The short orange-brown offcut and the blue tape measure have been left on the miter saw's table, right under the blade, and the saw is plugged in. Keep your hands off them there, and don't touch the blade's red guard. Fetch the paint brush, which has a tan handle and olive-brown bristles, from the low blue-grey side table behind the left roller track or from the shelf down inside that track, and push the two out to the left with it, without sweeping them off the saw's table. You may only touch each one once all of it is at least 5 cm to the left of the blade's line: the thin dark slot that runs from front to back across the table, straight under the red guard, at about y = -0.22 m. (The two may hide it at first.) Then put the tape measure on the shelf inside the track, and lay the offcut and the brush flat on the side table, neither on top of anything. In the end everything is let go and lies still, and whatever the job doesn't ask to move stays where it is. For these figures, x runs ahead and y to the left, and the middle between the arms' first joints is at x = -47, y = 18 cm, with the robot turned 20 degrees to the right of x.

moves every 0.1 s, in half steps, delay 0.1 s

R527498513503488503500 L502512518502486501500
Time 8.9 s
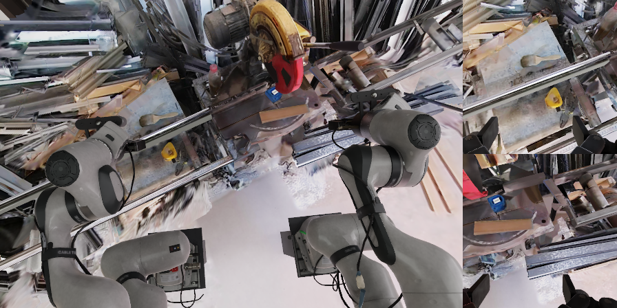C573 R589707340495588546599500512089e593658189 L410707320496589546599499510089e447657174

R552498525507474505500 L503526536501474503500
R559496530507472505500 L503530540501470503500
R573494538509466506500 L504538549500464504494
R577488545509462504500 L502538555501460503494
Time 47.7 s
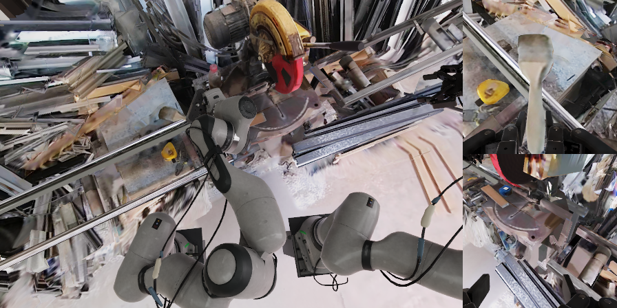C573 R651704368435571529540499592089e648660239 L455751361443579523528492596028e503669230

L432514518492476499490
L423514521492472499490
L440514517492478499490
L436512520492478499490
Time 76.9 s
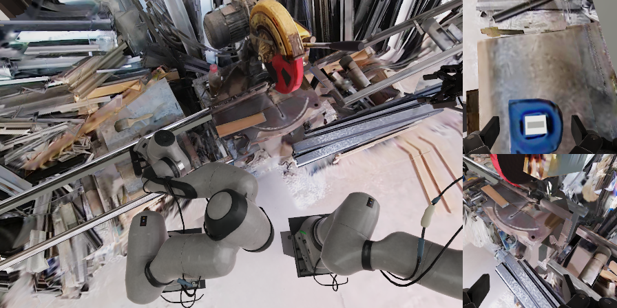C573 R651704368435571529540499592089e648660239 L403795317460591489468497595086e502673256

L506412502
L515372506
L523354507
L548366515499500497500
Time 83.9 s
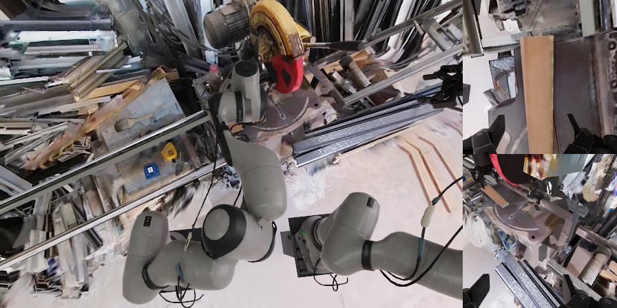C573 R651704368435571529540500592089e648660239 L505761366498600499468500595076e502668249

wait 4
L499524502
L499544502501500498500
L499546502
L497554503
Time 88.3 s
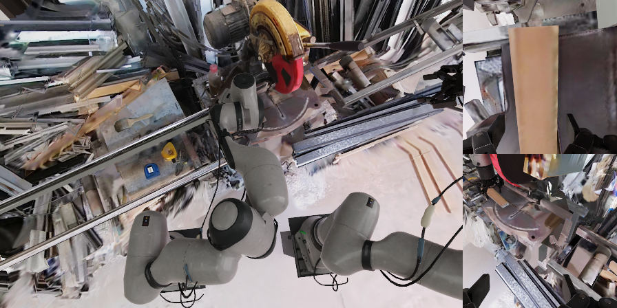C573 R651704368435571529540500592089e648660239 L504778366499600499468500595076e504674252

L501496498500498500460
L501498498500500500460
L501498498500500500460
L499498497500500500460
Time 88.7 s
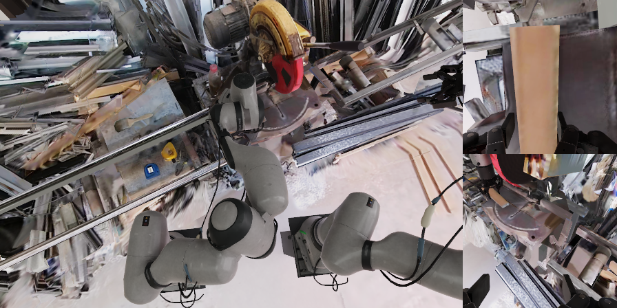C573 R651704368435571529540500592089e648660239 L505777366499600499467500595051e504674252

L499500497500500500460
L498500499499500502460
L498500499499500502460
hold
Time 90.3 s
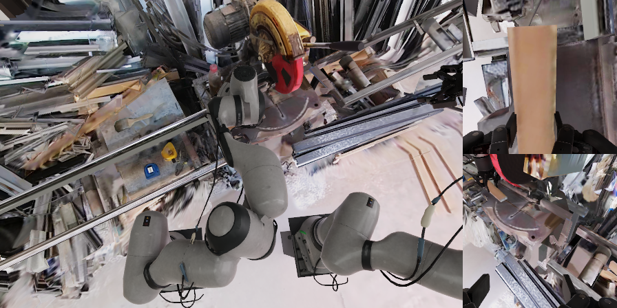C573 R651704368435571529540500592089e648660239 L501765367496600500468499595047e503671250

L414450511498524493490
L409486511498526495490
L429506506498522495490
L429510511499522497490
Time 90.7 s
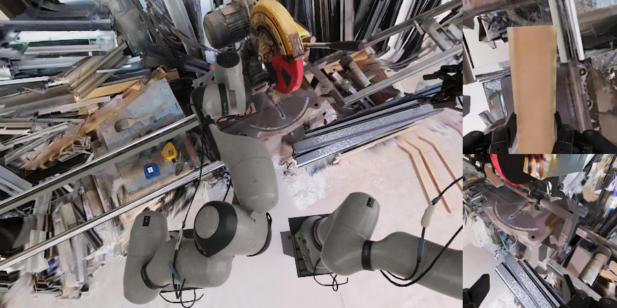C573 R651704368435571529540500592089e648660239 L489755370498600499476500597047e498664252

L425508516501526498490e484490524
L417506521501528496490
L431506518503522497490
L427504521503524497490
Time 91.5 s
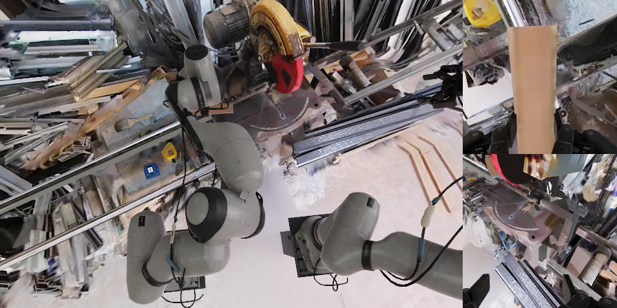C573 R651704368435571529540500592089e648660239 L466755375497600498496502600047e494662261

L432510531504536495490
L432510536503540497490
L427510542501546496490
L426508550501550496490
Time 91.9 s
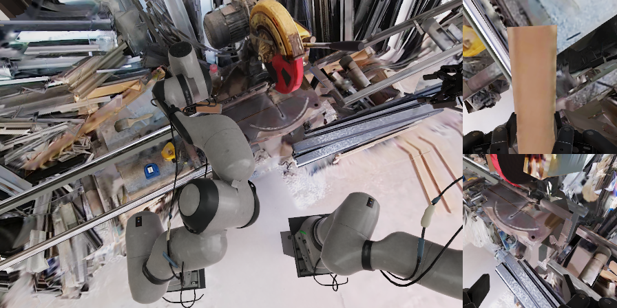C573 R651704368435571529540500592089e648660239 L454756378497600498511502599047e490661267

L446504545504542495490
L446504550504546495490
L447504552504550495490
L442504559504558495490
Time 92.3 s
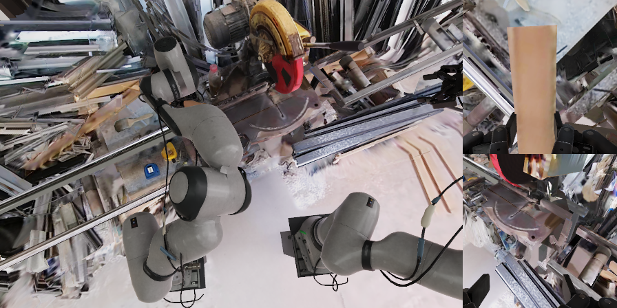C573 R651704368435571529540500592089e648660239 L443757383498600498531503595047e484661274

L436504563504560495490
L434504564504562495490e448510561
L434504564503562497490e449514559
L434504564503562497490
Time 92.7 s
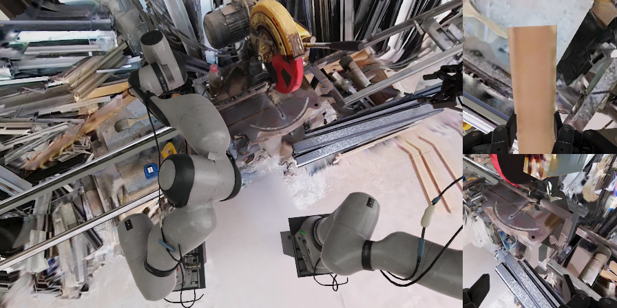C573 R651704368435571529540500592089e648660239 L432757390498600499556502583047e477662282

L434508562503562499490
L432518563503562499490
L432528563501562498490
L444554555500552500490
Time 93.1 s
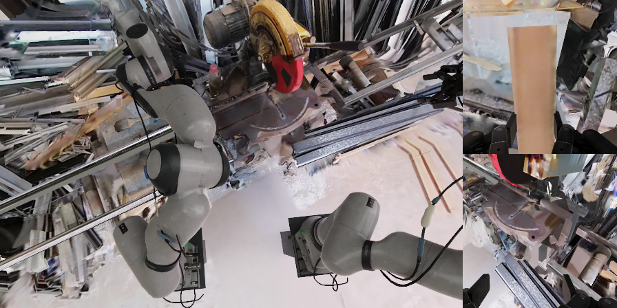C573 R651704368435571529540500592089e648660239 L421757397500600500577500564047e470663290

L456580545499542502490
L467596539501534503490
L482608534503524503490
L493612529504516501490
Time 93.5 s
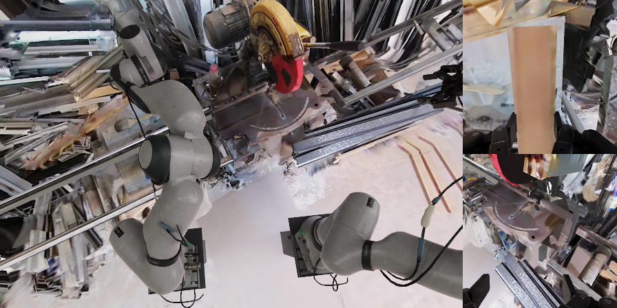C573 R651704368435571529540500592089e648660239 L414766401500600499587501548047e464668297

L500612528504510500490
L502588527507506498490
L502582527507506498490e509558527
L502576527508504497490e506554524
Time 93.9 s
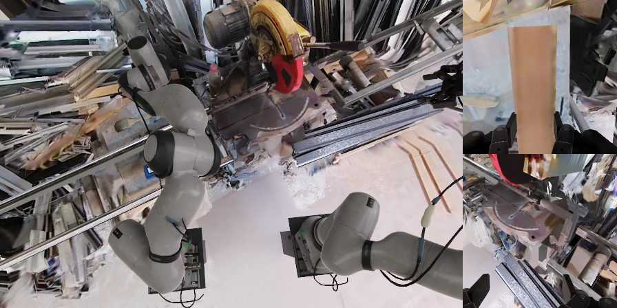C573 R651704368435571529540500592089e648660239 L413780401498600497589503545047e464675301

L500574526508504497490
L499570525507504498490
L499562525507504498490
L499548525507504498490
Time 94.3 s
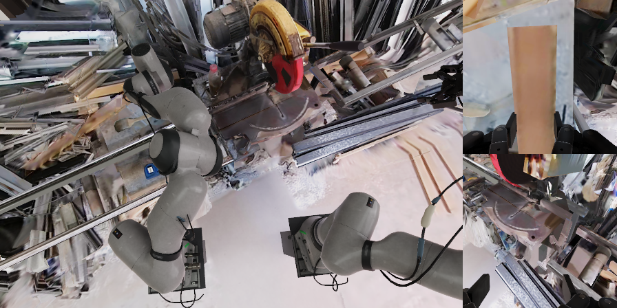C573 R651704368435571529540500592089e648660239 L414789401498600497589503546047e465680303

L500540526508506497490
L501536524508504497490
L501534524508504497490
L502534522508504497490
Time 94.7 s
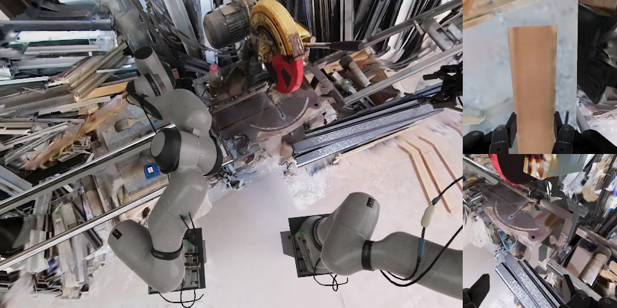C573 R651704368435571529540500592089e648660239 L413794401498600497589503545047e465683304

L502534522508504497490
L502536522508504497490
L502532522510504497490
L501526524510504497490
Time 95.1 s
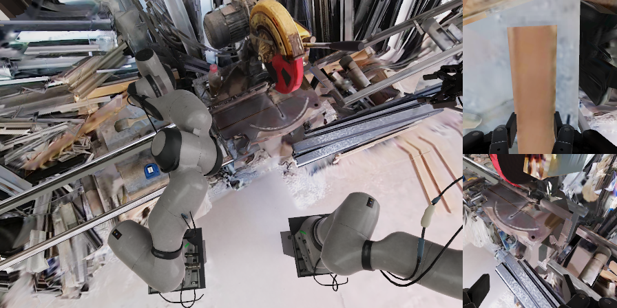C573 R651704368435571529540500592089e648660239 L413796401498600497589503545047e465684305

L500520522508504497490
L500516522509504495490
L500514522509504495490
L503514520509504495490
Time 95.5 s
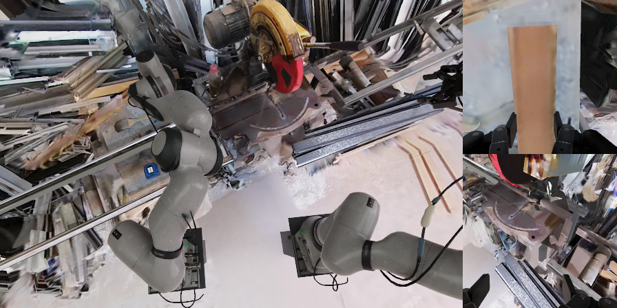C573 R651704368435571529540500592089e648660239 L413798402498600497589503545047e465685305

L500514515505502498490
L500510511
L502506507
L500502504
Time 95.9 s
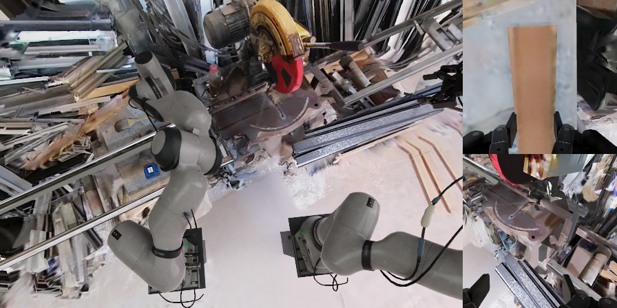C573 R651704368435571529540500592089e648660239 L413799404500600500590500544047e464686305

hold
hold
hold
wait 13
L501498498500500500529
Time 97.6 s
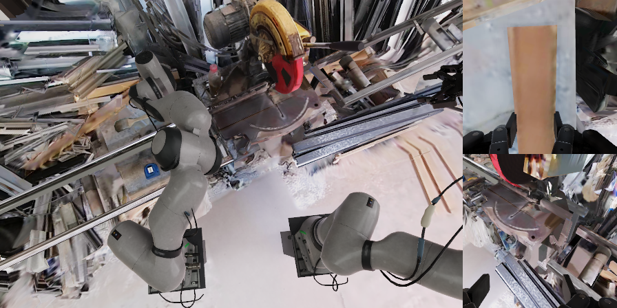C573 R651704368435571529540500592089e648660239 L413800404499600500590500544047e464686306

L501498498500500500529
L501498498500500500529
L501498498500500500522
L501498498500500500513
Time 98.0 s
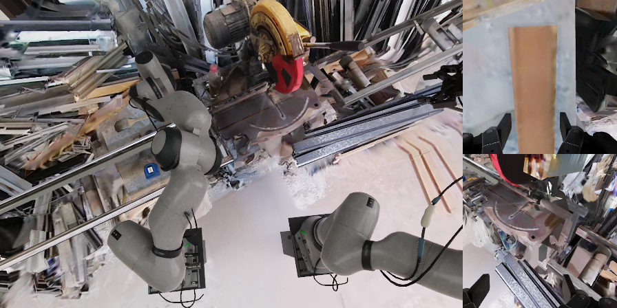C573 R651704368435571529540500592089e648660239 L413800404499600500590500544066e464686306

hold
hold
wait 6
L502454494
L502408494
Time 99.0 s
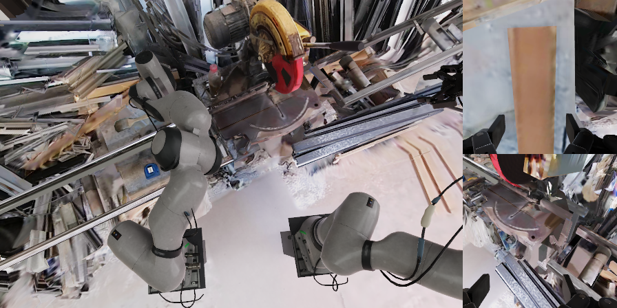C573 R651704368435571529540500592089e648660239 L413799405499600501590500544075e464685305

L508368484
L514344471
L519340458
L521346452
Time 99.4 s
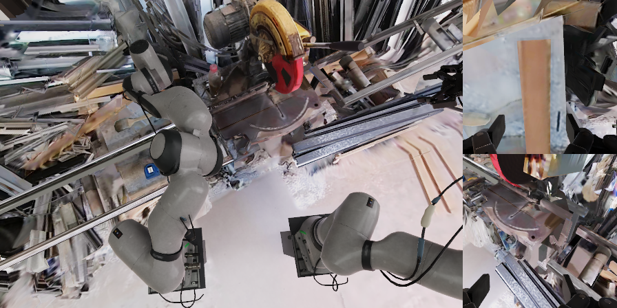C573 R651704368435571529540500592089e648660239 L413781405498600502590500543075e466678302

L517398457
L513448467e511468472
L507488477e511492489
L500508483495498502500
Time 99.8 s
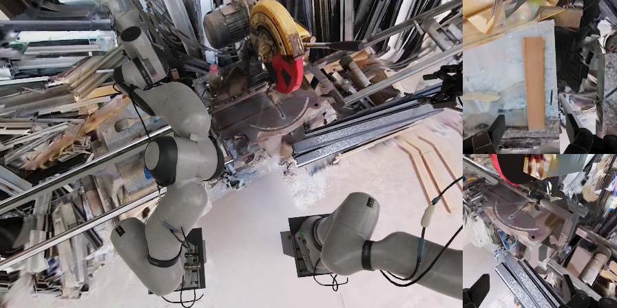C573 R651704368435571529540500592089e648660239 L416764401501600503590498543075e467668295

L498510488
L498508493
L497504497
L496502499
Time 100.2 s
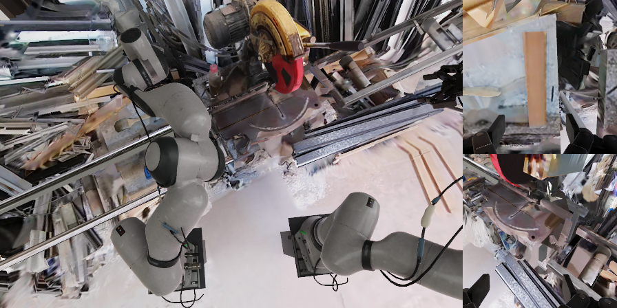C573 R651704368435571529540500592089e648660239 L416765400501600502590498543075e468668295

L496502500
L496500500
L497500503
hold
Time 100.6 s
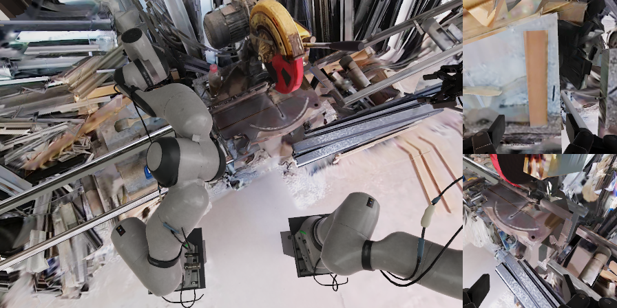C573 R651704368435571529540500592089e648660239 L416765399500600501590500544075e468668295

hold
hold
L500498504
hold
hold
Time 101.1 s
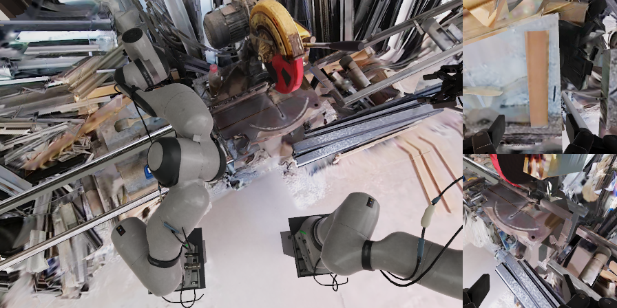C573 R651704368435571529540500592089e648660239 L416765399499600501590500544075e468668295

hold
hold
hold
hold
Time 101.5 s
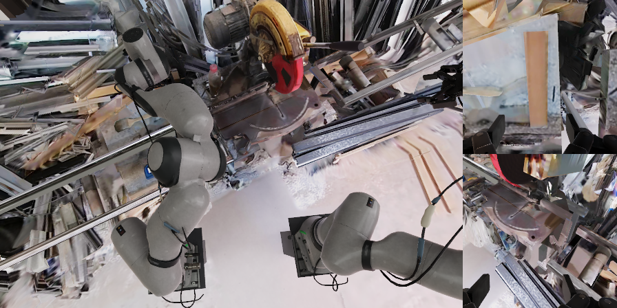C573 R651704368435571529540500592089e648660239 L416765400499600501590500544075e468669295

hold
hold
hold
hold
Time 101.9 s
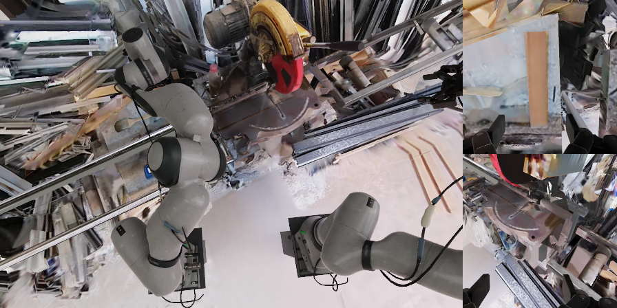C573 R651704368435571529540500592089e648660239 L416765400499600501590500544075e468669295

hold
hold
hold
hold
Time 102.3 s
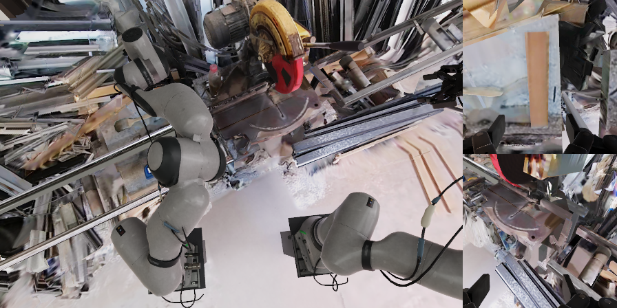C573 R651704368435571529540500592089e648660239 L416765400499600501590500544075e468669295

done
